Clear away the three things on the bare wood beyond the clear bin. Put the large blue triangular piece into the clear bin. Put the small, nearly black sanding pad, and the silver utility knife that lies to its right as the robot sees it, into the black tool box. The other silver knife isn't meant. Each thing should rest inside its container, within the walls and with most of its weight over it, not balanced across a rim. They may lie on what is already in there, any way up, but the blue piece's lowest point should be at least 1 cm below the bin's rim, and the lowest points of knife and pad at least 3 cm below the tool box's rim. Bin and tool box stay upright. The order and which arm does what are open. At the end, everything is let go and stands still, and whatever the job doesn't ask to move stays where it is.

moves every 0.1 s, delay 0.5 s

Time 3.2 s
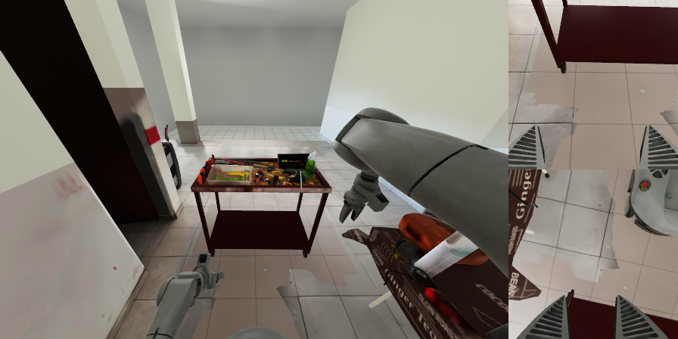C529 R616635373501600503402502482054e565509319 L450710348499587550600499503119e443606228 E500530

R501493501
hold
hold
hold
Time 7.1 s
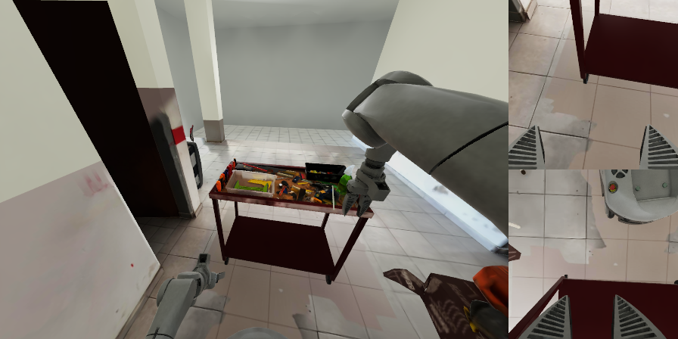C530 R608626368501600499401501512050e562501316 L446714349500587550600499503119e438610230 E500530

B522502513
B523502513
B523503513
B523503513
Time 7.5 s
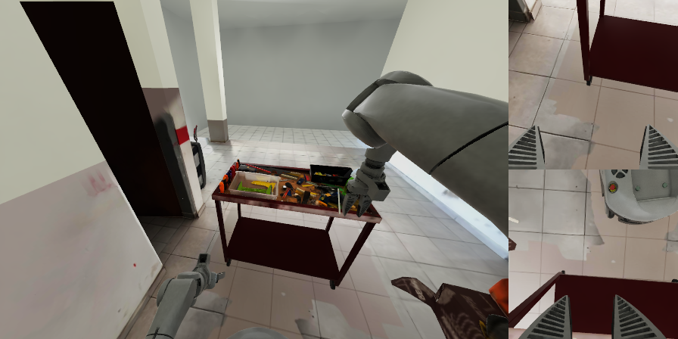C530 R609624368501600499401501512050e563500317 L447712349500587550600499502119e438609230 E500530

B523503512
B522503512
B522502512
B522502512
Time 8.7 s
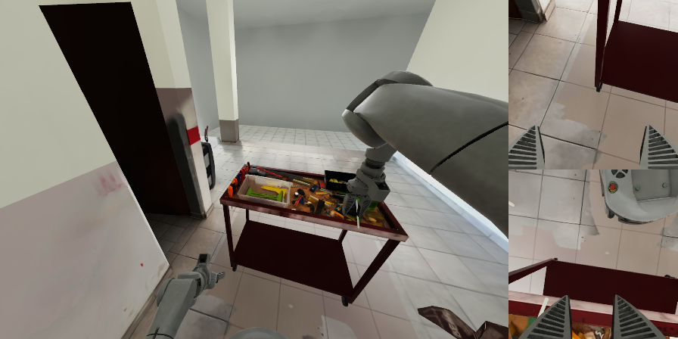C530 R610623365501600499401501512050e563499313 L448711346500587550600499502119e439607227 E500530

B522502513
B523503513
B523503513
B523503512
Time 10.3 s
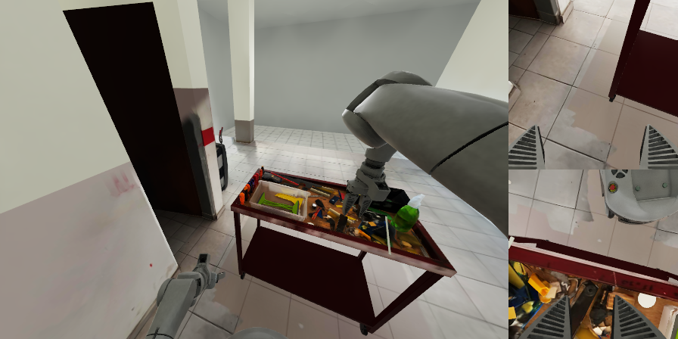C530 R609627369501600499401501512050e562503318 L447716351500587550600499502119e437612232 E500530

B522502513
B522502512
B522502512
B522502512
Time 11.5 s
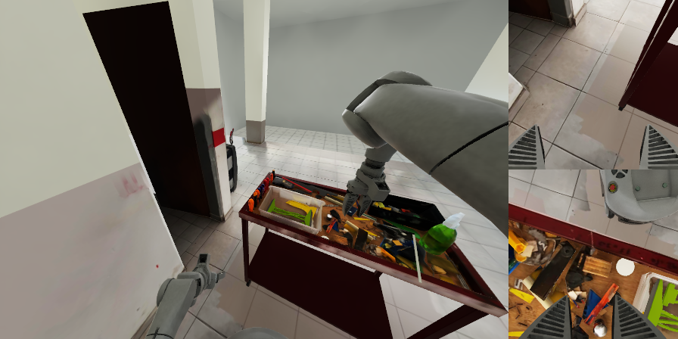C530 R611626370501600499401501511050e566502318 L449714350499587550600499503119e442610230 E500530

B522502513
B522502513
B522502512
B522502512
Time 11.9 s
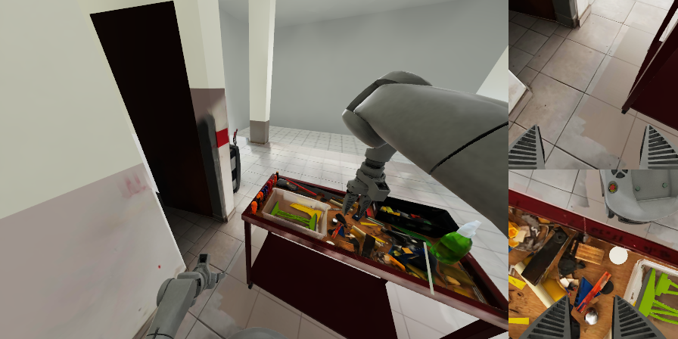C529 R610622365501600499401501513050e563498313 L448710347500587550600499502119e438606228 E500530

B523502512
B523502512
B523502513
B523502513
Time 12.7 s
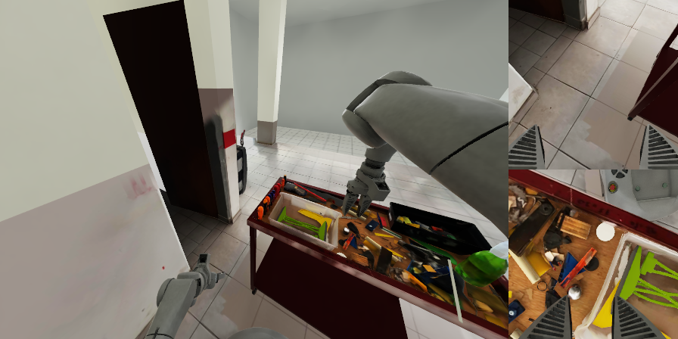C530 R606624373501600499401501511050e559500322 L444712354500587550600499503119e435608235 E500530

B522502512
B522502513
B522502513
B523502513
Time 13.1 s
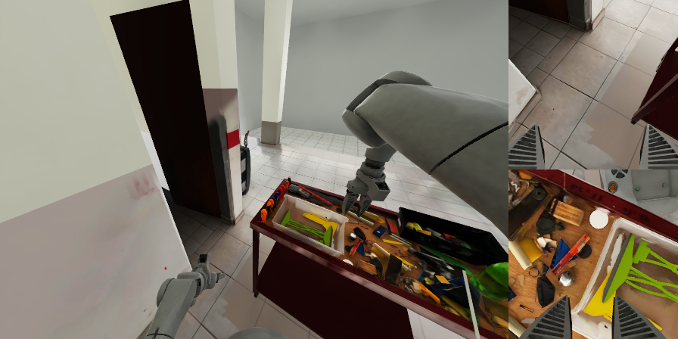C530 R609627366501600499401501512050e563503315 L447716348500587550600499502119e438612229 E500530

B523502512
B523501512
B523501512
B523501512
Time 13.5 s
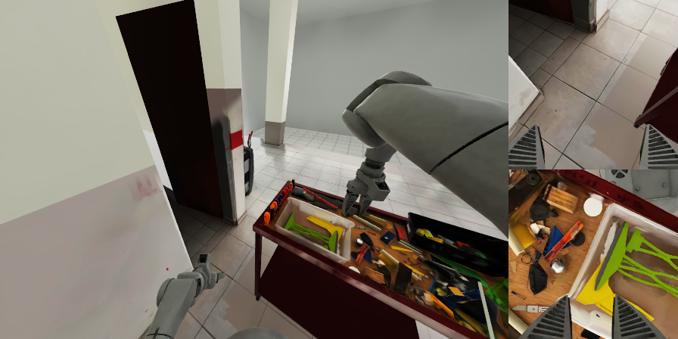C530 R609622368501600499401501511050e563498316 L447710349499587550600499503119e438606229 E500530

B523502512
B523502512
B523502513
B522502513
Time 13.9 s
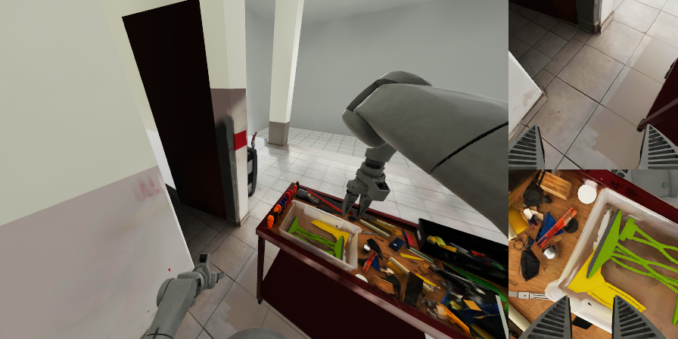C529 R607626369501600499401501511050e561502317 L445714349499587550600499503119e437610230 E500530

B522502513
B522502512
B523501512
B523501512
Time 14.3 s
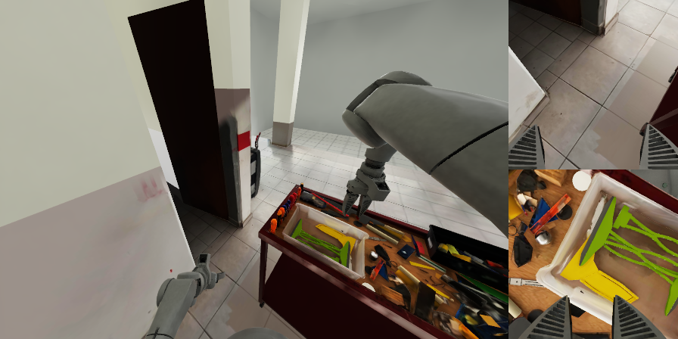C529 R608621367501600499401501511050e563497315 L446709347499587550600499504119e439605227 E500530

B523501512
B523501513
B523502513
B523502513
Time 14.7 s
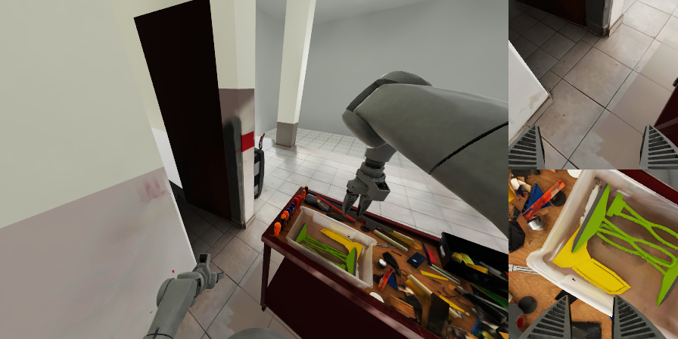C529 R609624371501600499401501511050e564500319 L448712351499587550600499503119e439608232 E500530

B523502512
B523502512
B523501512
B522501512
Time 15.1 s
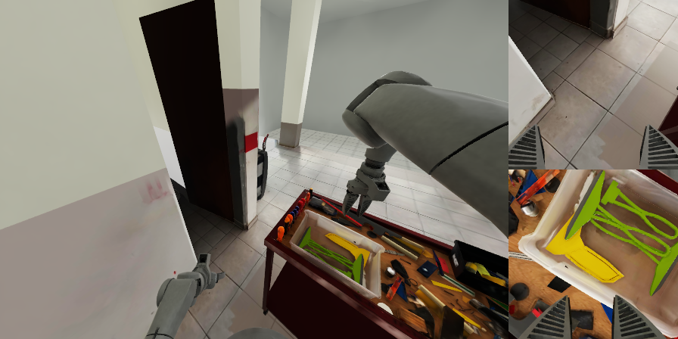C529 R605623370501600499401501512050e559499319 L443711352500587550600499502119e434608232 E500530

B522501513
B522501513
B523502513
B523502512
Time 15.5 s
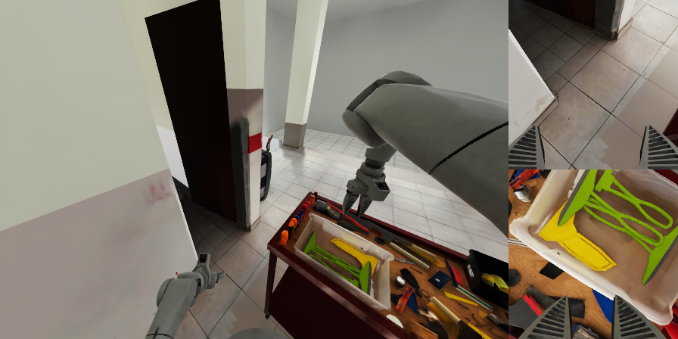C530 R609626372501600499401501511050e564502320 L448714351499587550600499504119e440611231 E500530

B523502512
B523501512
B523501512
B523501513
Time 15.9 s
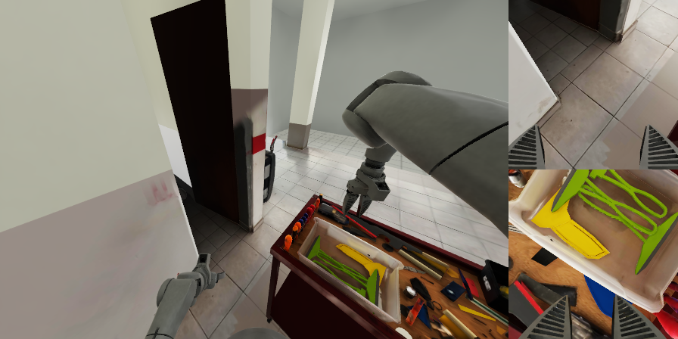C530 R608626368501600499401501512050e562502316 L446714349500587550600499502119e437610230 E500530

B523501513
B523501513
B518501509
B513501505
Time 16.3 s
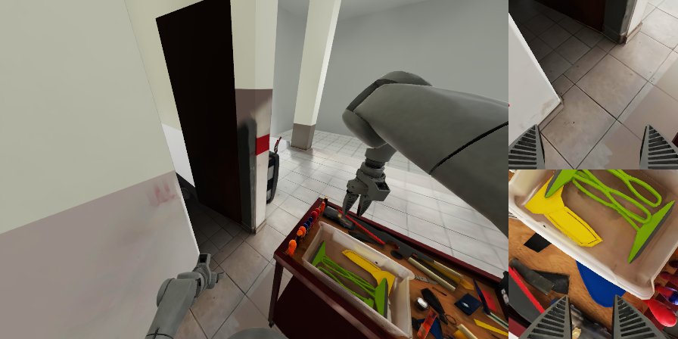C529 R612627372501600499401501512050e566502320 L450715353500587550600499503119e441611234 E500530

B508501503
hold
hold
hold
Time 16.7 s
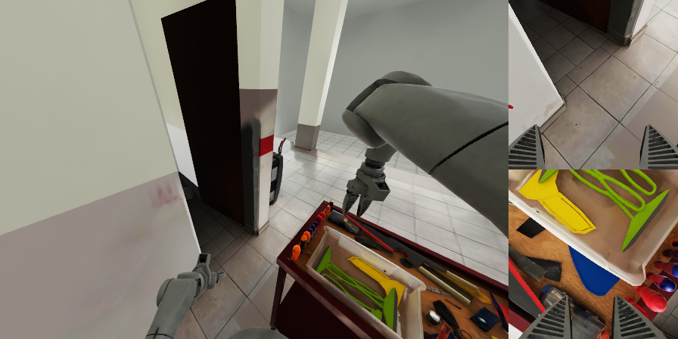C531 R608629368501600499401501512050e562504315 L446717349500587550600499502119e437613229 E500530

hold
hold
R501506500501503502483
R502512500502506503483
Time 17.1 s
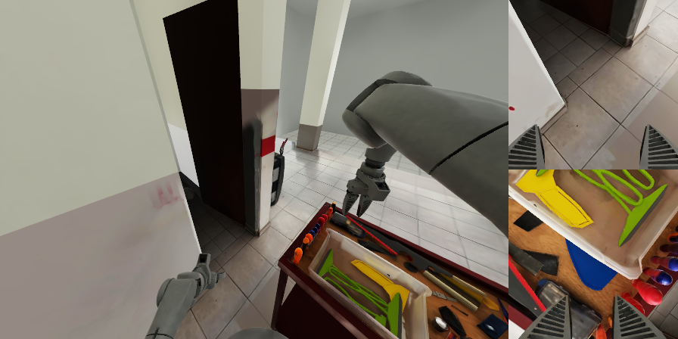C530 R608628368501600499401501512050e562504317 L446716350500587550600499502119e437612231 E500530

R504528498504512508477
R505540497506517512486e542508499
R509554495508523515477e556516497
R513558498510527518486
R514556494509525516500
R512551493507521514500
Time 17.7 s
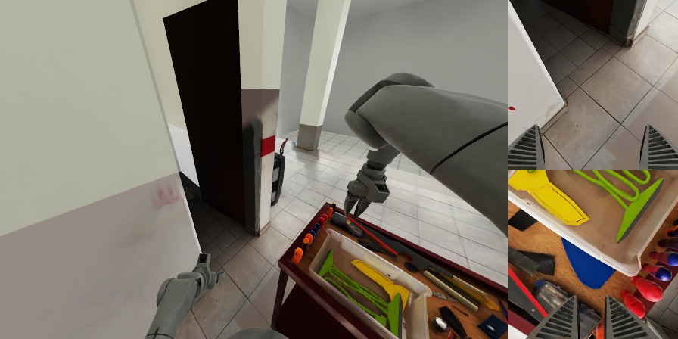C530 R608631369497600502402497518027e566505317 L446716350500587550600499502119e437612231 E500530

R507535495505514510500e538524488
R506524495503509506500e530515488
R507510499501505502500
R505503500
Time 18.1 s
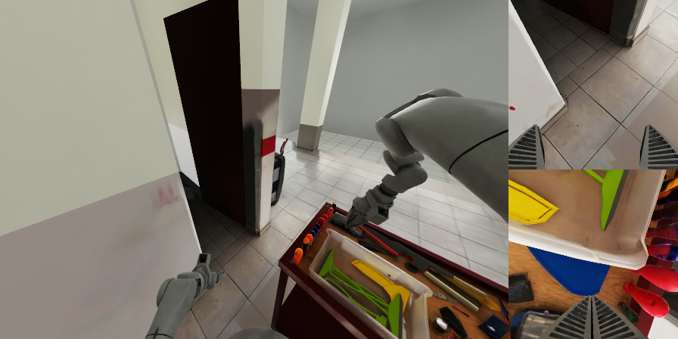C530 R610651369478596518415472545000e584512316 L446716350500587550600499502119e437612231 E500530

hold
hold
hold
R500503500
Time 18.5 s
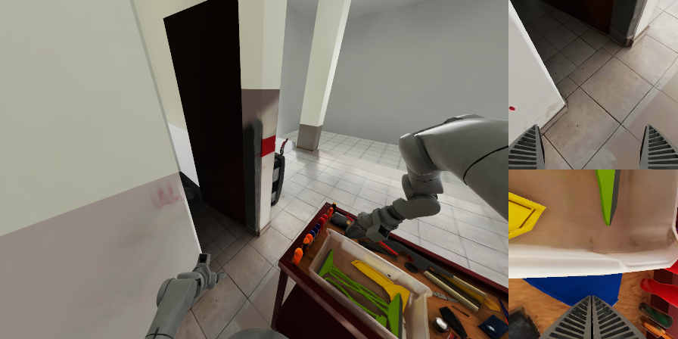C530 R613664367471591528429459558000e597521313 L446716350500587550600499502119e437612231 E500530

R500504500
R500504500
R500504500e508500495
R500503500e508499495
R504499502
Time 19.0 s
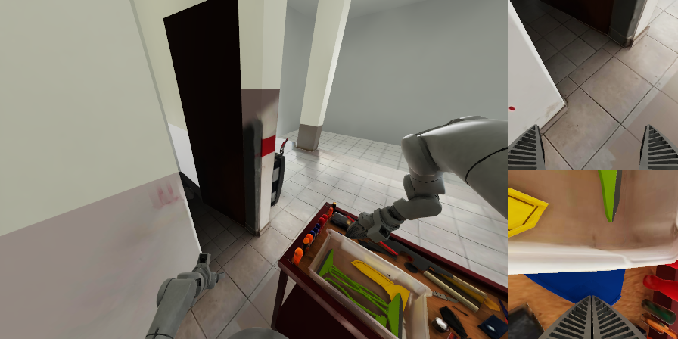C530 R613664367471591528429459558000e598521312 L446716350500587550600499502119e437612231 E500530

R503499504
R502502505
R502503503
R501503502
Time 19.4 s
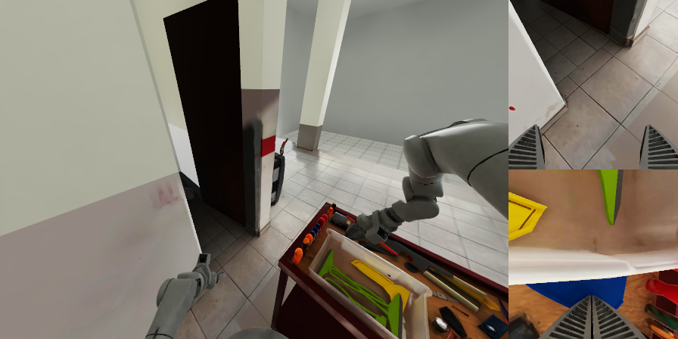C530 R612666367470591528430459559000e599523312 L446716350500587550600499502119e437612231 E500530

R501502501
R500501502e506501496
R501501502e507501496
R502499503
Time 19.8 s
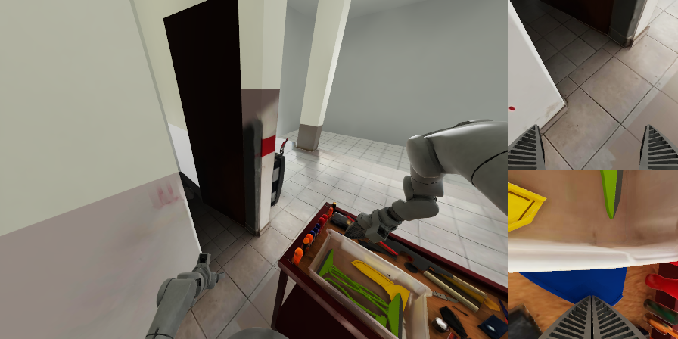C530 R613666369471591529429459558000e601523311 L446716350500587550600499502119e437612231 E500530

R503500502
R501500501
R501501500
R501502501
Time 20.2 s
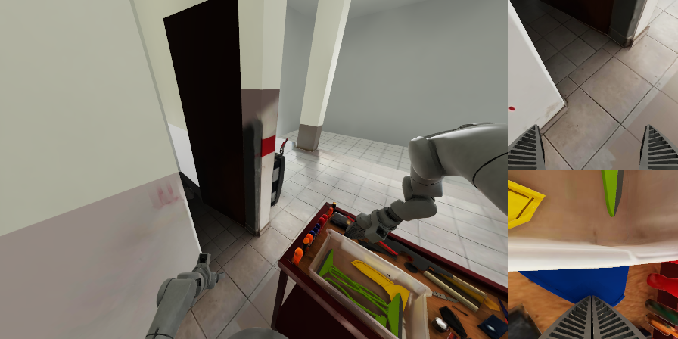C530 R613667369470591529430459558000e602524310 L447716350500587550600499502119e437612231 E500530

R501502502
R501502501
R501501502
R501501502
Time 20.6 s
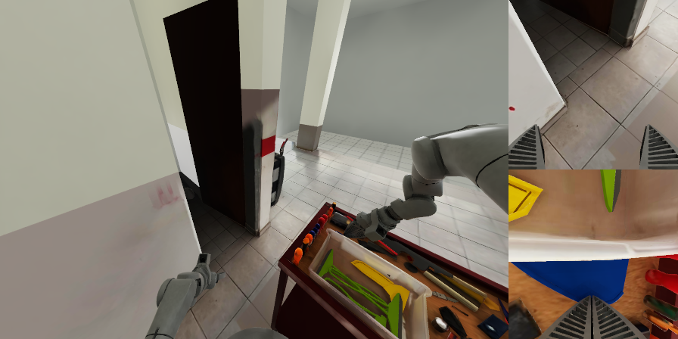C530 R613666371471591529430459558000e603524310 L446716350500587550600499502119e437612231 E500530

R501501503
R501501502
hold
hold
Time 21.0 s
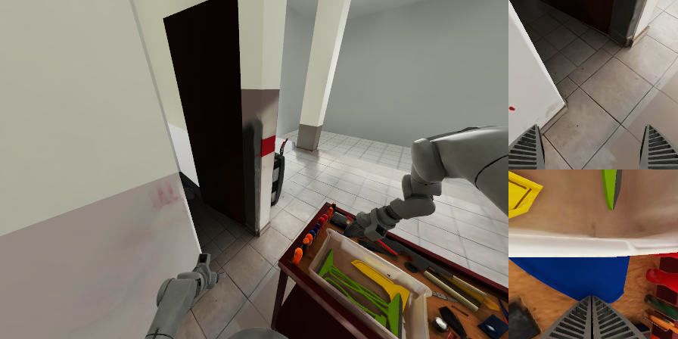C530 R614666371471591528429459558000e603525310 L446716350500587550600499502119e437612231 E500530

hold
R500500500
hold
hold
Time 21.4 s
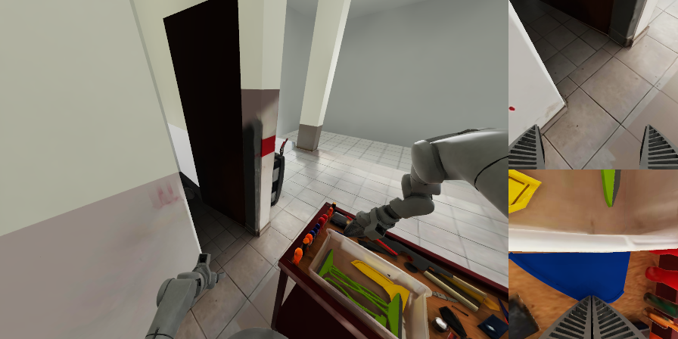C530 R614667372471591528429459558000e603526309 L446716350500587550600499502119e437612231 E500530

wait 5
R500494500
R499488500500499499500
R497488500498493495521
R495490500496488492521
R490494500494482488538
R488497498492477484525
R485497499491474483535
R485497499491473483524
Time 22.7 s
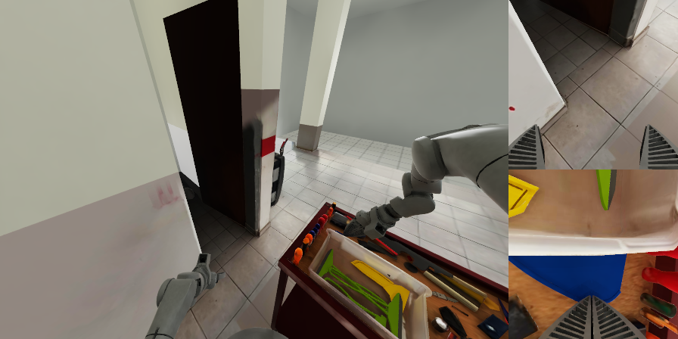C530 R613665371471592527428460558002e601524310 L446716350500587550600499502119e437612231 E500530

R487499500493478486535
R490502499494483489525
R495507498497490493535
R497511498498495496524e489509504
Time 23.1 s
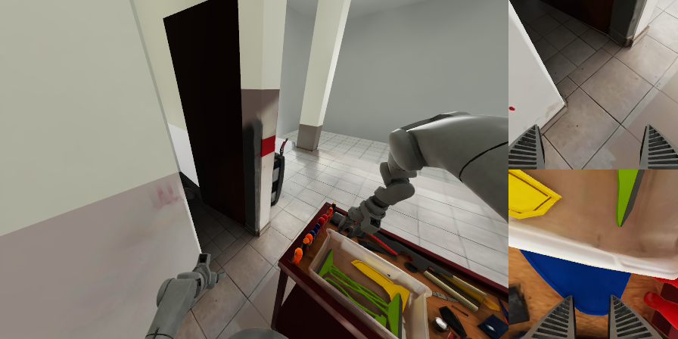C530 R609663370483598512411479540046e591520315 L446716350500587550600499502119e437612231 E500530

R500508499499498498513
R500504500
hold
hold
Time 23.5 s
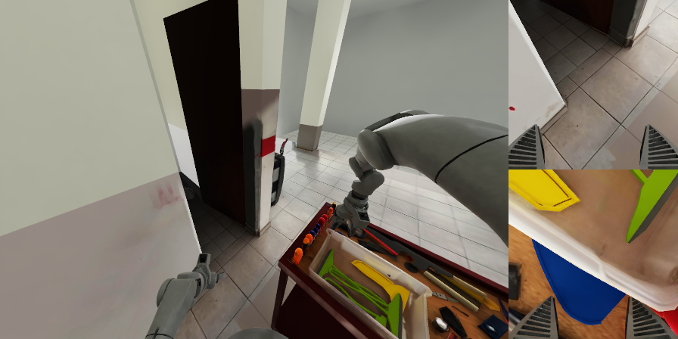C530 R605663370499600501401499515089e578520319 L446716350500587550600499502119e437612231 E500530

hold
hold
hold
hold
